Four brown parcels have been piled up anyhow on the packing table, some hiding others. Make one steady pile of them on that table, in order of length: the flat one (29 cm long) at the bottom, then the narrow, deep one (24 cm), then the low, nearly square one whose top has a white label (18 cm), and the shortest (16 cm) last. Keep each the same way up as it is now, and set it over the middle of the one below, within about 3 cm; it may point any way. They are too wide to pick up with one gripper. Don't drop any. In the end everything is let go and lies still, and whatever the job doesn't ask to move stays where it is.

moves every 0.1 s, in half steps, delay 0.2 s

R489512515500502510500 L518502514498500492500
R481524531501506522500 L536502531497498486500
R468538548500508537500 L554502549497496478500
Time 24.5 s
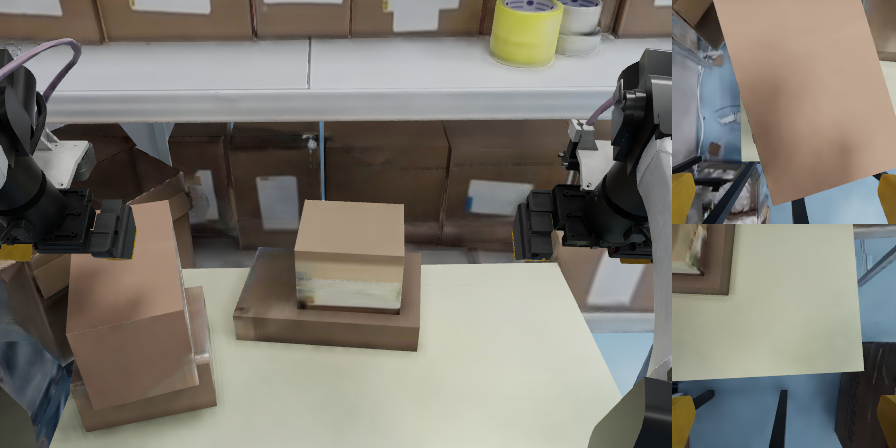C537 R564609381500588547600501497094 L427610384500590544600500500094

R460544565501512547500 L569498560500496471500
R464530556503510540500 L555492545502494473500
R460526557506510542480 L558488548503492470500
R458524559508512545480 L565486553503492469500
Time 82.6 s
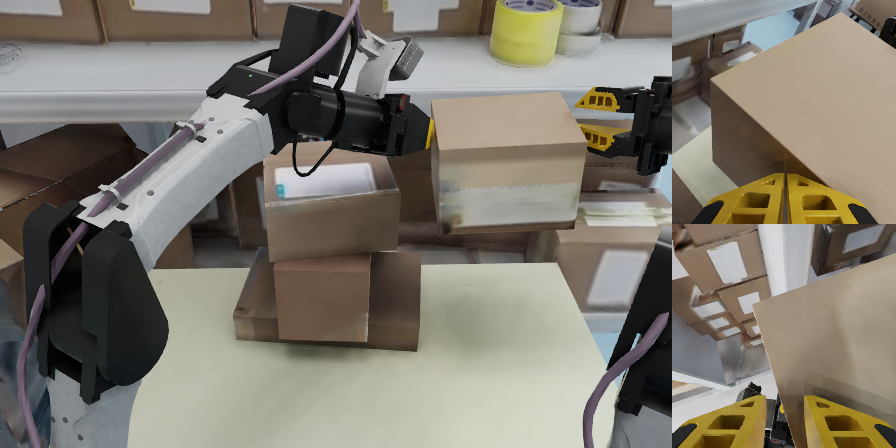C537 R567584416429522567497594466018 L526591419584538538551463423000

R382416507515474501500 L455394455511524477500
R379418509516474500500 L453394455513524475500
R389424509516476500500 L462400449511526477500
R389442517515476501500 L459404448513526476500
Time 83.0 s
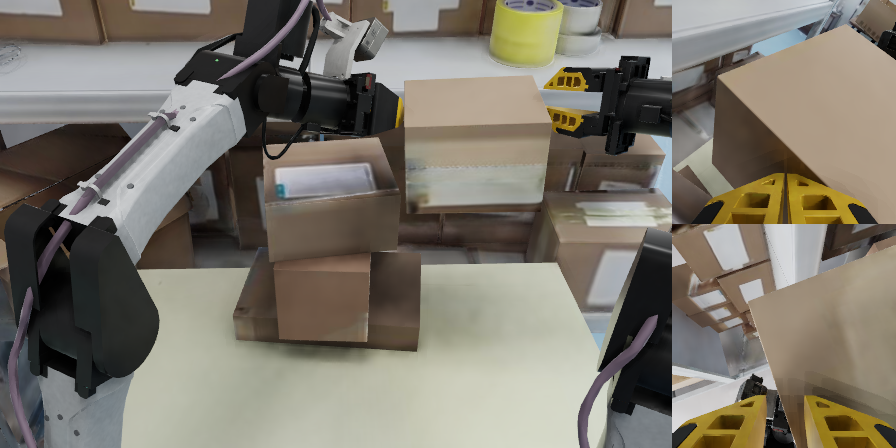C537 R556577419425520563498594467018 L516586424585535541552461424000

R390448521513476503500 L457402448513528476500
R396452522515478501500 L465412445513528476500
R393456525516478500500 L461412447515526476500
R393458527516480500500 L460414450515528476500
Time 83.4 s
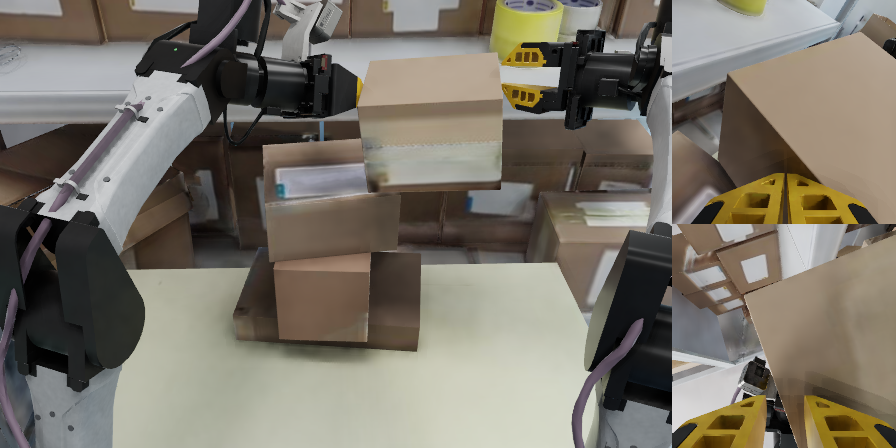C537 R543573422419518556499594467018 L503583429585530544553459426000

R402460527518482500500 L469418446515528478500
R398466530518484500500 L465422446515528478500
R397472534520484499500 L464428449517526478500
R402474531520486499500 L471432447518528479500
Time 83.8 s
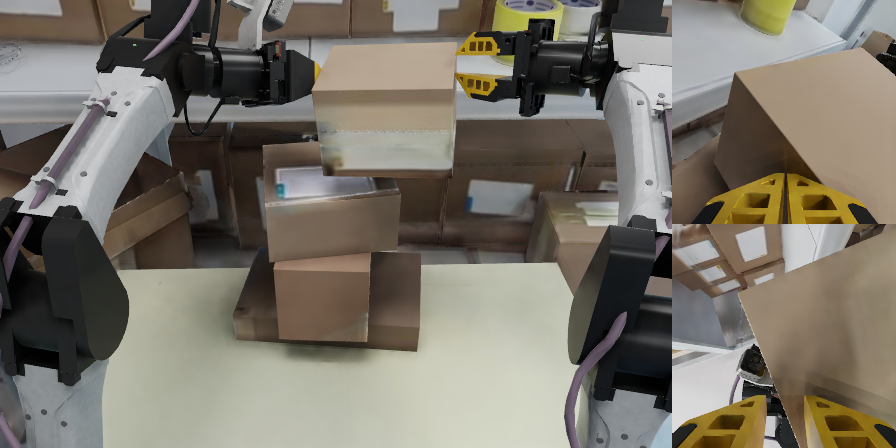C537 R532572426414517549500595467018 L492580434585526547553458426000

R400486529523484501500 L470450449516524482500
R401492525525486500500 L470458451518524481500
R414492520525488500500 L485460446515524484500
R430520516520490499500 L499476443513524487500
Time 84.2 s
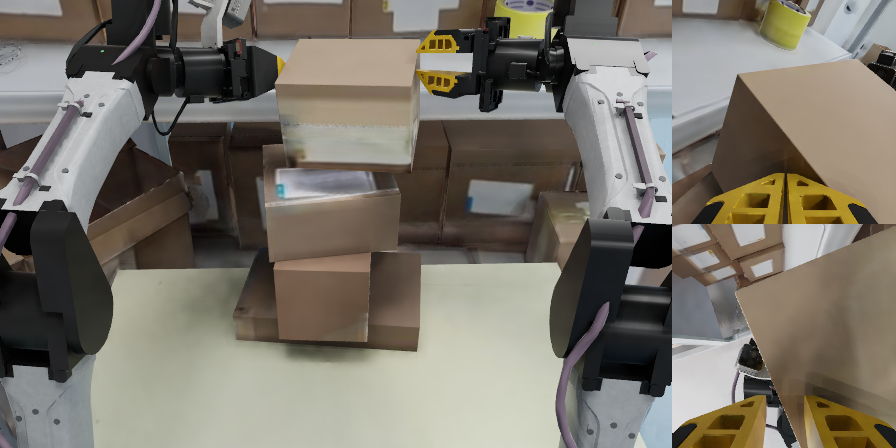C537 R521573430411514544501595470018 L481582438585520549553459426000

R443542513518492500500 L511486440514522489500
R454554506512492499500 L522502435510522490500
R455536492514492499500 L527500432508522490500
R455502482520492499500 L532488433508522490500
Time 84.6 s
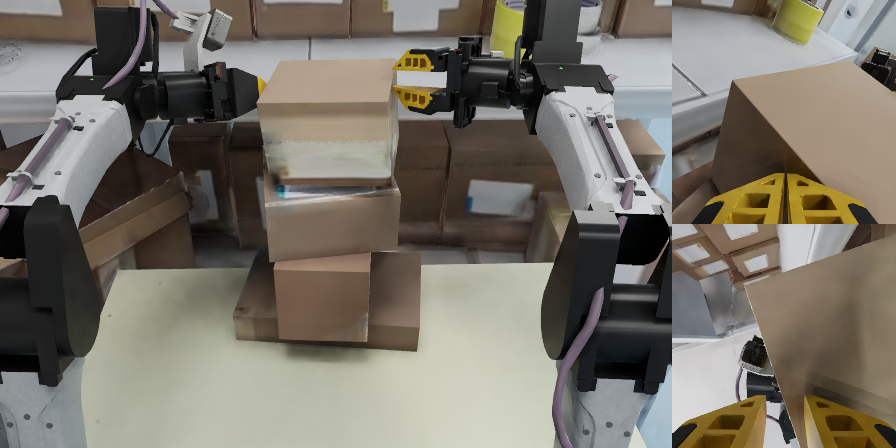C537 R517586435410515541500594467018 L476590440585519550553458426000

R454506480514492499500 L533502437498522492500
R460520487503494497500 L529518446486520493500
R464534494493498497500 L524534451476516493500
R478536501491502496500 L511534460476510495500
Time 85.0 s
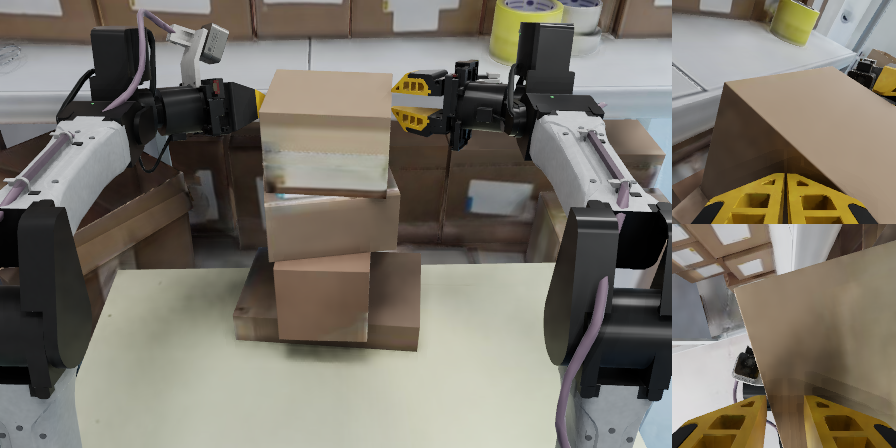C537 R517588434410512543501596473018 L476590438585514551552463423000

R490532509491508496500 L499532469476504495500
R501530512489512496500 L490522476479500497500
R510528516488514494500 L481514480481498496500
R515524513488512494500 L476508477481498496500
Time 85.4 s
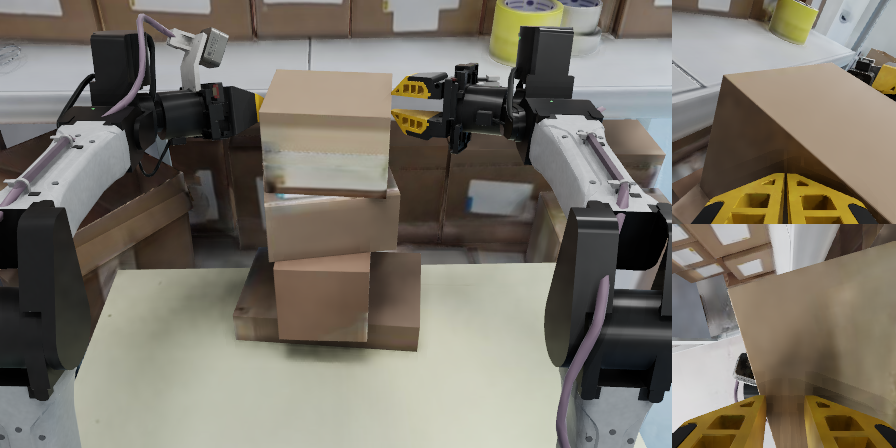C537 R517590434410513543500596472018 L476592438585514550552463423000

R519512510495510495500 L472506476483500496500
R532504505499510494540 L454496472483500496500
R541498501503510493540 L442486470483500498500
R548492493505508495540 L428476471485498497540
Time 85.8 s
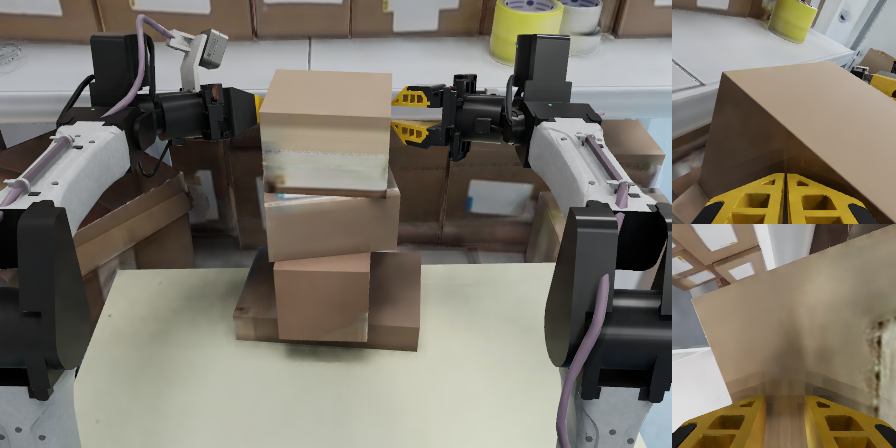C537 R517593434410516542500594465037 L476592437586514549550462423000

R554486492507510494532 L424470472487496499540
R549482489509508494522 L434480472485498499540
R540478485511506493507 L445490474484498500540
R529476485513506493500 L458502477483498498540
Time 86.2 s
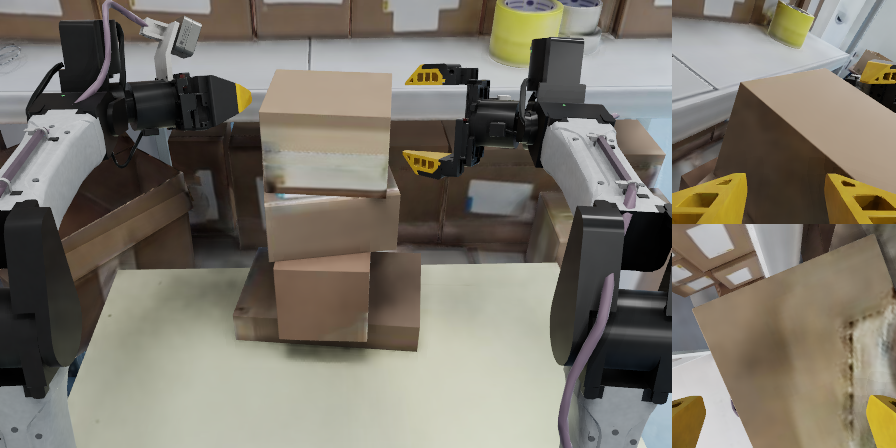C537 R523594433411517542499593462089 L467586436586514549550462422046

R525472486513506493500 L461512482481498498524
R524470486513506493500 L462518486481496496508
R525468486513506493500 L460512487483496498500
R527466485515508493500 L458512489483496498500
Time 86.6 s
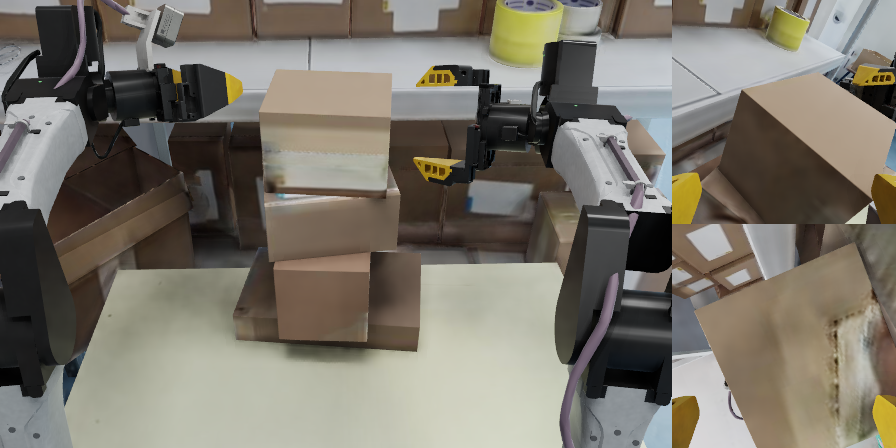C537 R525595432411517541499592461089 L464583433587514548550463422089

R527462485517508492500 L458510489483496498500
R525460484517508492500 L461514491481496496500
R521462485515506493500 L466524494479494497500
R518466488515506493500 L470528497478494495500
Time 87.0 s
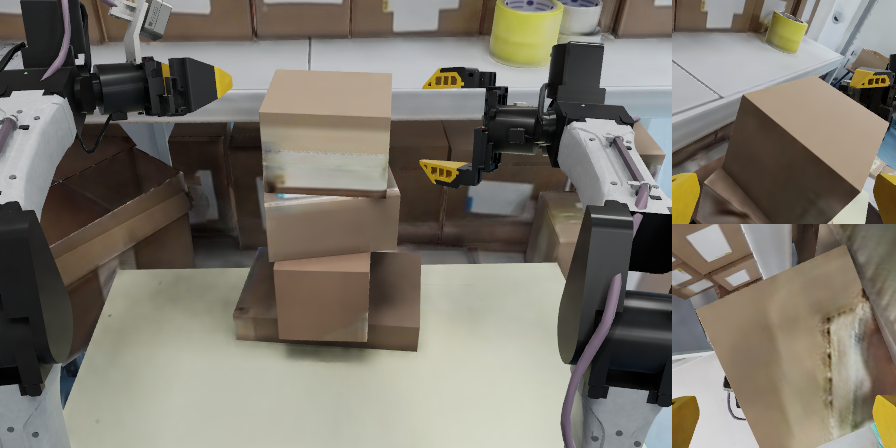C537 R527595431411517542499592461089 L461580432587514548550464421089

R515468493515506493500 L475528498479494497500
R515466494515508493500 L475528498481494496500
R515466494515508493500 L475528498481494496500
R515466494515508493500 L475526498481494496500
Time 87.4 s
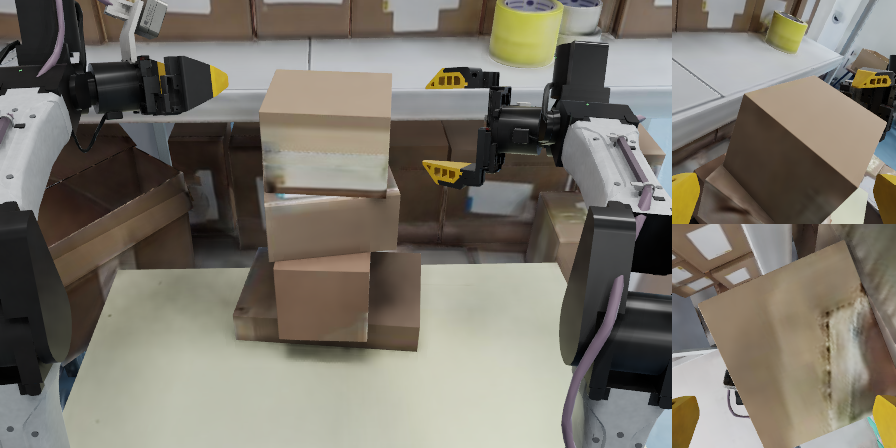C537 R527595430411517541499592461089 L461580432587514548550463421089

R513468495515508493500 L477526497481496496500
R510474498511506495500 L487524497485498495500
R505484503507506496500 L497518497489500496500
R504496507503504497500 L501512498493500497500
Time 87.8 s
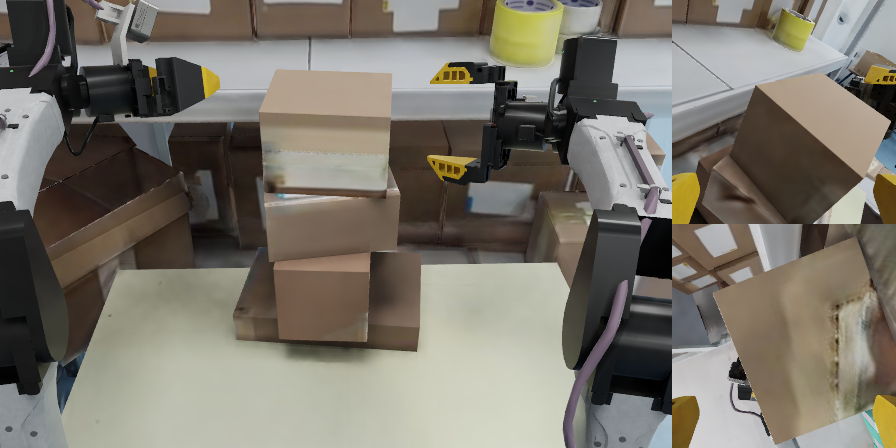C537 R529591429411516543500594466089 L457582432585516549551459425089

R504500509 L501508498
R502500508
R501502506
R501506504 L501496498
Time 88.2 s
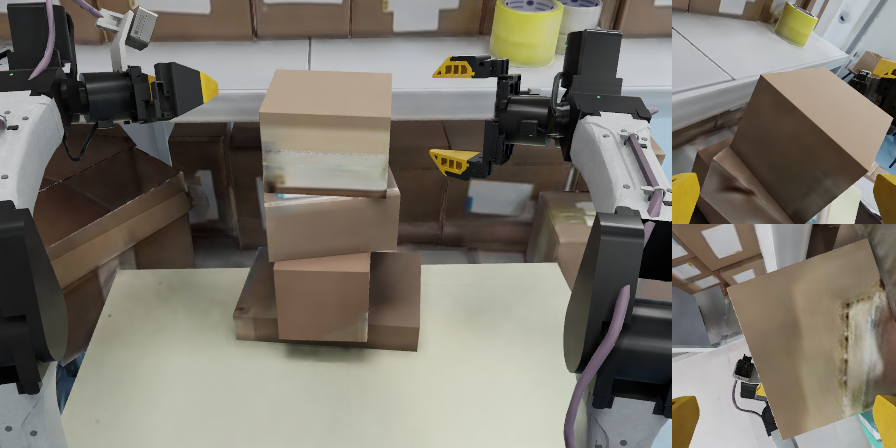C537 R529590429412517545501595467089 L457584432586517549551456426089

R501506504 L501494498
R501506504 L501494498
R501506504 L501494498
R501506504 L501494498
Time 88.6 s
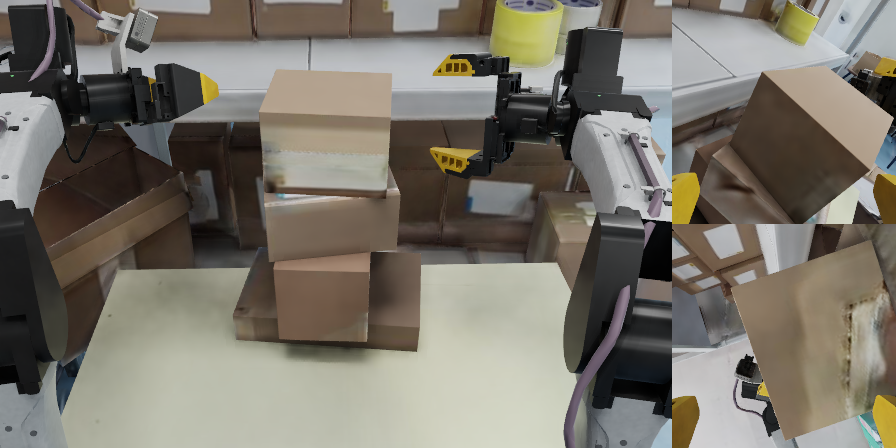C537 R529590429413517545501595467089 L457585432586517549551455426089

R501506504 L501494498
R501506504 L501494498
R501506504 L501494498
R501506504 L501494498
R501506504 L500494498
R499506502 L500494498
R499506502 L501494498
L501494498
L500494498
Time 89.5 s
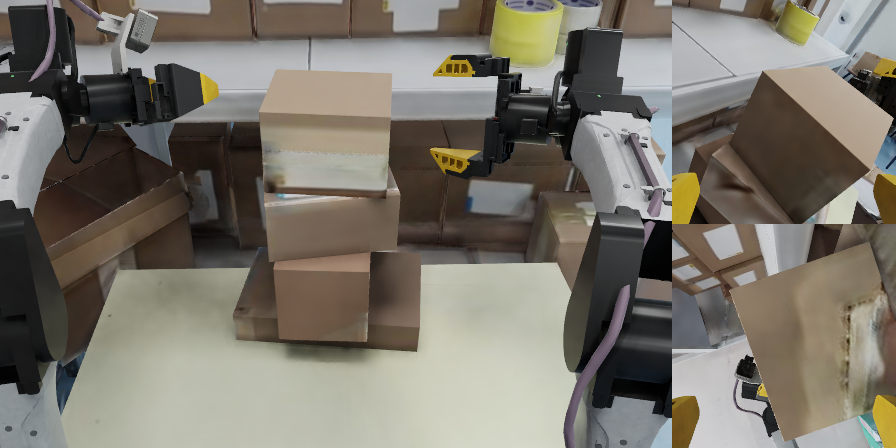C537 R529590429413517545501594467089 L457585432586517549551455427089

L500494498
L500494500
L500494500
L501494498
